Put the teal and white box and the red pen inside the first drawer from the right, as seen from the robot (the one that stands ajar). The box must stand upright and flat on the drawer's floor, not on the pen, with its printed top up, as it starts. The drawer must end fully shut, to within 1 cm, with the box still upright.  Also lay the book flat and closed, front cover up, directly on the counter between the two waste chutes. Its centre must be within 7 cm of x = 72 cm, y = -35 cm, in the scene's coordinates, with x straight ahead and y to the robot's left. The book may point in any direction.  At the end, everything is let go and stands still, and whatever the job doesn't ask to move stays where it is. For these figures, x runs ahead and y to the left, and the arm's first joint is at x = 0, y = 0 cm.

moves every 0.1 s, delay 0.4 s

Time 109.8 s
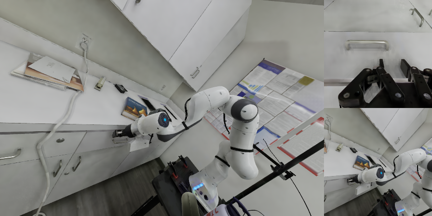C516 R501614380464587534431499428050e602476374

R532460495495526501510
R530458497494527501500
R530457498494528500500
R530459500493528500500
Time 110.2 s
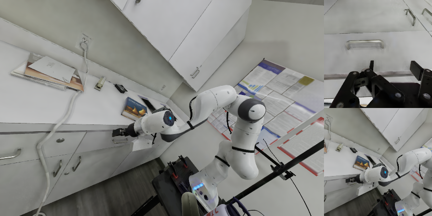C516 R503607376465587534424495435086e606471372

R529461501493528500500
R527464503493528500500
R523467505493529500500
R517471508494529500500
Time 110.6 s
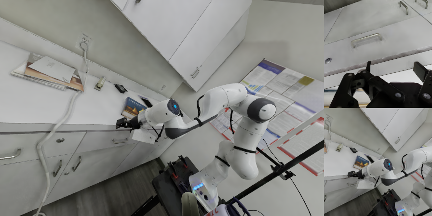C516 R503594377472589535410488457088e612466371

R512474510494529500500
R508481512493529500500
R506487512493529500500
R503493515493529500500
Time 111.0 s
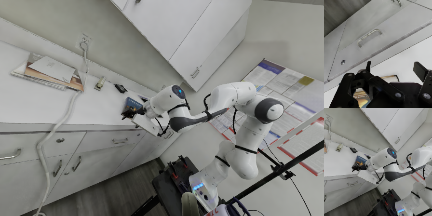C516 R505584379478592534403484481088e617462371

R500498516493529500500
R494505519493529499500
R490510522493530499500
R486513524492530499500
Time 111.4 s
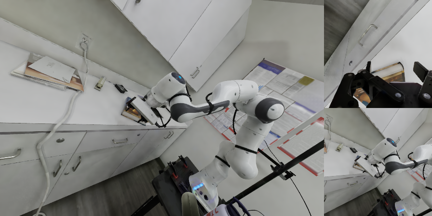C516 R502576385484594531402480509088e618461372

R483515525492530499500
R481515525492529499500
R480514524492529498500
R480514523492529498500
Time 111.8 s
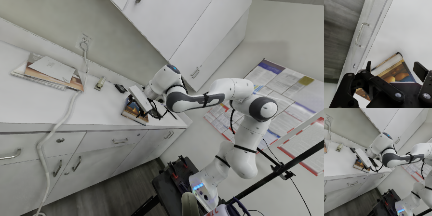C516 R498575393488596527409479536088e615464375

R479513523491530498500
R478513523491530499500
R477513523491530499500
R479513521492528499500
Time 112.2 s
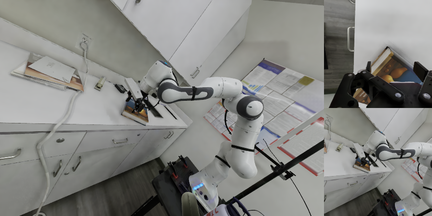C516 R491577405492597521423481561088e607471379

R481512516492525498500
R485511511493522498500
R491509503495516497500
R493508500495514497500
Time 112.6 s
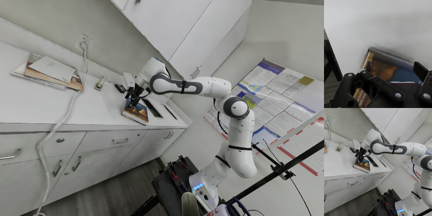C516 R483579415494599514443485581088e600480384

R496507498496513497500
R497506498496512497500
R499506499496511497500
R500506498496510497500
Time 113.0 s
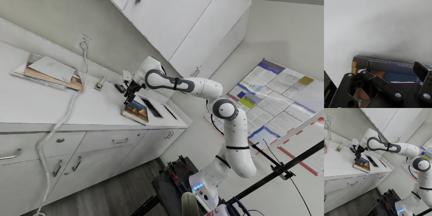C516 R477581423495599510459489590088e594490388

R501506498496510496500
R501506497496510496500
R501506497496510497500
R502506494497508497500
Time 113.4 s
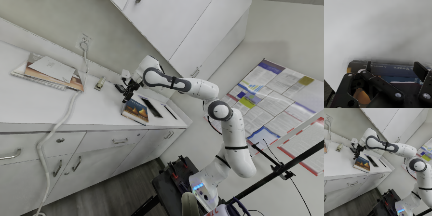C516 R474581425494600508466491593088e592495389

R505506492497507496500e495508495
R507505491498506496500
R507504490499504496500
R508504488499503496500
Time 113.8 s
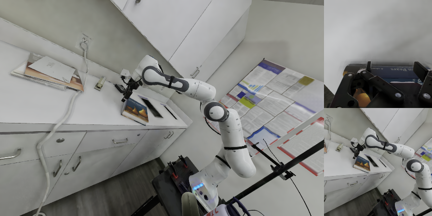C516 R472581427494600506470492595088e591498390

R508504488499503496500
R507504490499503496500
R505502494499503497500
R503501498
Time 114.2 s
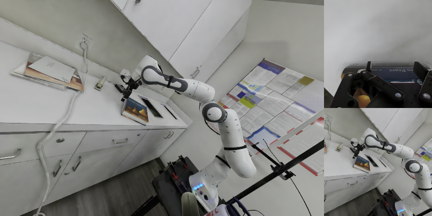C516 R472582428494600506473493596088e590500390

hold
hold
hold
hold
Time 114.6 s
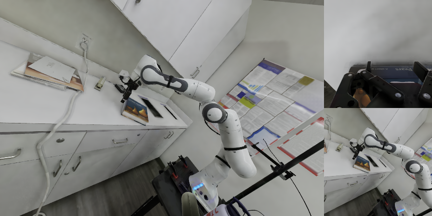C516 R474583425498600504475495597088e590500389

hold
R499515499
R499530499
R498538499
R501535501
R504528502499499501500
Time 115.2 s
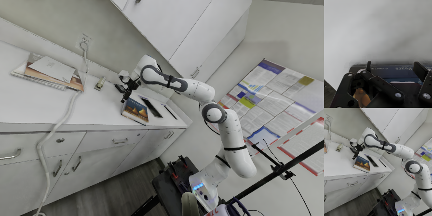C516 R474583425498600504476495597088e589501389

R511515504497499501500
R516506505496499501500
R522500506496496501500e512468500
R528497504497492501500e516459499
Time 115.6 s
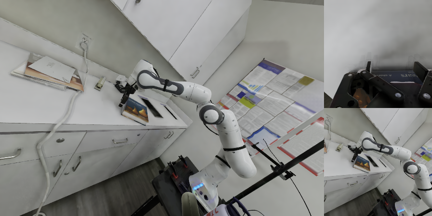C516 R475593425500600504475496597088e588504389

R536495503498488501500
R544494502500486501500
R556495506500484499500
R566496510500483498500
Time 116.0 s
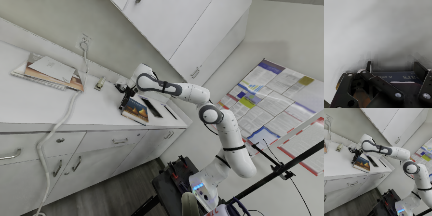C516 R478597427501600500475500597088e589502390

R571496515500482497500
R573496517500482497500
R573497518501481498500
R572497518501481499500
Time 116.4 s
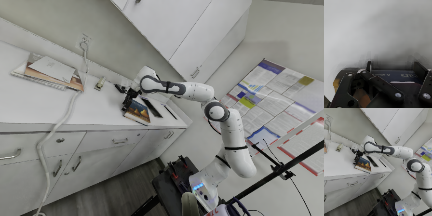C516 R484596427498600500465500594088e593493390

R571498518501481499500
R570499519502481498500
R569499521502481499500
R567499522502480499500
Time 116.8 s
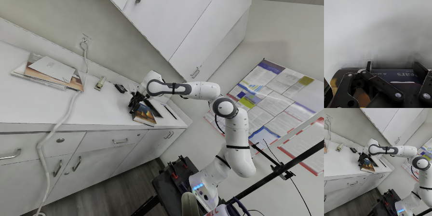C516 R497595432499600499453501588088e600483391

R566499524502480499500
R564498525502480499500
R562498527502480499500
R560498529503480500500
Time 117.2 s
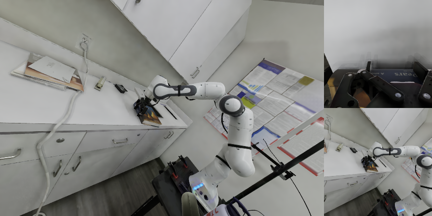C516 R508595437499600498443501582088e606477393

R558498531503480500500
R556498531503480500500
R553497532503480500500
R551498533503481500500
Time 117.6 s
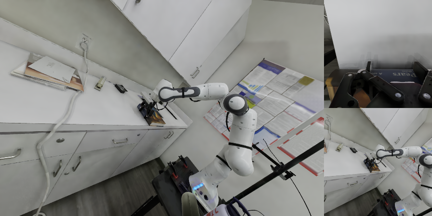C516 R522596445500600497430502572088e612472396

R549497535503482501500
R547498537503483501500
R545499540503485501500
R542499541503487500500
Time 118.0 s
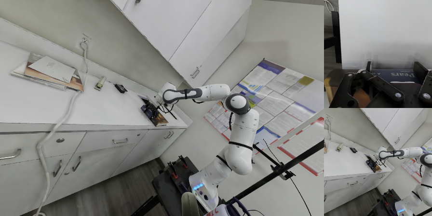C516 R533596454500600497421502561088e617469399

R538499540503491500500
R533499537504494500500
R527499533504496500500
R521499525503497500500
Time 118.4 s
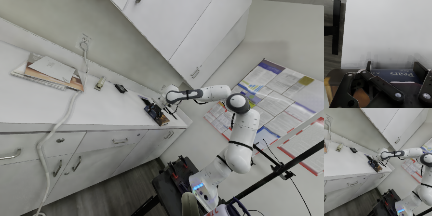C516 R542595465500600497414502552088e621468402

R518500523503497500500
R517501521503497500500
R517501522503497499500
R517502523503497499500
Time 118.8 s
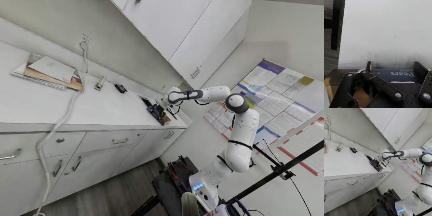C516 R548595472500600497414501551088e623468404

R517502523503497499500
R517502522503497499500
R517502521503497499500
R517503520502497499500
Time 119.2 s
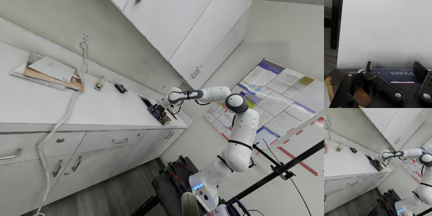C516 R549594475499600497414501552088e624468405

R516503518502496499500
R515504516502496499500
R514504513502496499500
R513504512502496499500
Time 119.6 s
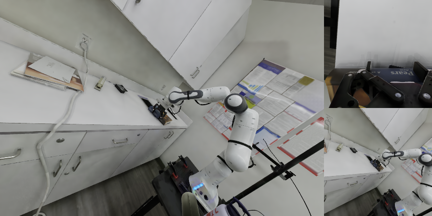C516 R550594478499600498415500553088e624468406

R513504511502496499500
R513504511502496499500
R513504511502496499500
R513504511502496499500
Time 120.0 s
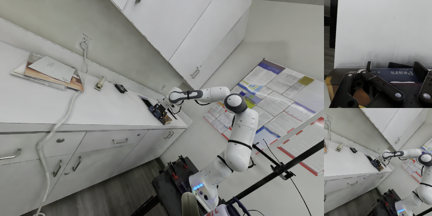C516 R551594479499600498415500553088e624469406

R513504511502496499500
R513504511502496499500
R513504511502496499500
R513504511502496499500
R513504511502496499500
R516504519502496499500
R520504526502497499500
R524504532502497499500
R526504536502497498500
R527504536502497498500
R526503535502497498500
R525503534502497498500
R525503533501497498500
R525503533501497498500
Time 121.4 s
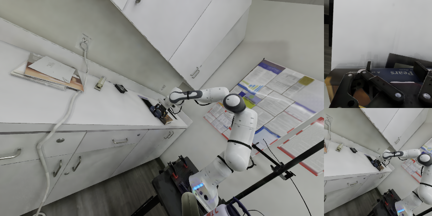C516 R555594485498600499416500554088e625470409

R526503534501496498500
R526503534502496499500
R526503534502496499500
R525503533502496499500
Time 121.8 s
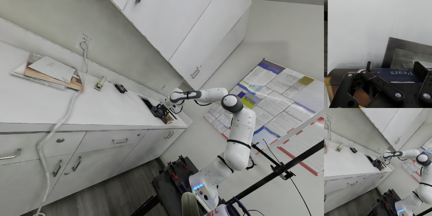C516 R558594491499600499416500555088e625471411

R525503533501496498500
R524503533501496498500
R524502533501497498500
R524502534502497499500
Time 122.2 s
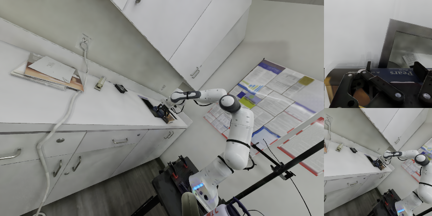C516 R563594499499600499416499555088e626473414

R525503534502496499500
R525503534502496499500
R525502534502496499500
R525502534502496499500
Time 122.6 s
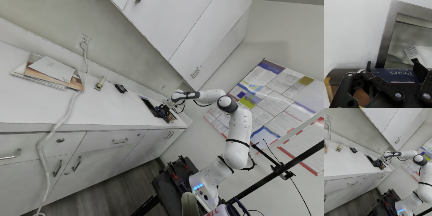C516 R566594505499600498417500555088e627475417

R525502534502496498500
R524502534502496498500
R524501534502496498500
R524501535502496499500
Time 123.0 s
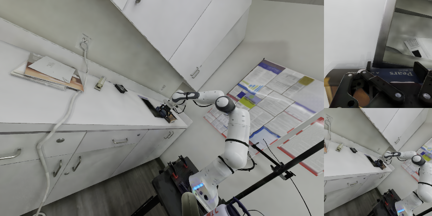C516 R571595512499600498417500555088e628477420

R524501535502496499500
R525502535502496499500
R525502535502496499500
R524502536502497499500
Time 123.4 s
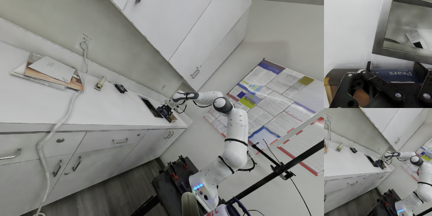C516 R575595519499600498417500555088e629480424

R524502536502497499500
R510488512502496498500
R496474488502496498500
R494475483502496498500
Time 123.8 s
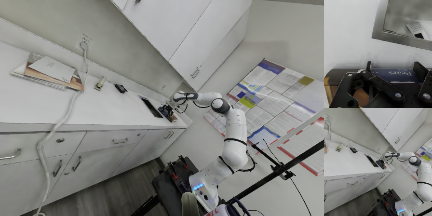C516 R579595525499600498416500555088e630483426

R497479483502496498500
R504488485501498498500
R510495487501498497500
R511499488500499497500
